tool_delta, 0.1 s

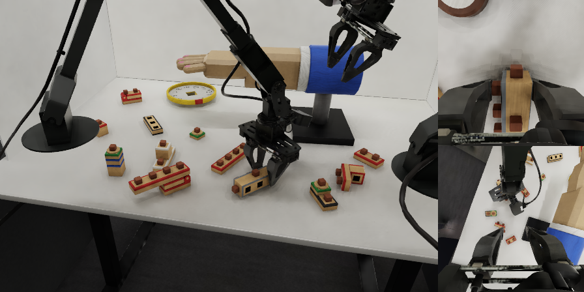R 238 217 660, -34 94 8, -19 -16 97, 51. L 101 453 630, 1 100 0, 56 -1 -83, 42. Camera 476, 0 52 86, 100 0 0

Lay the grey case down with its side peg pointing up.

R500500500500500500501 L500500503500500500458
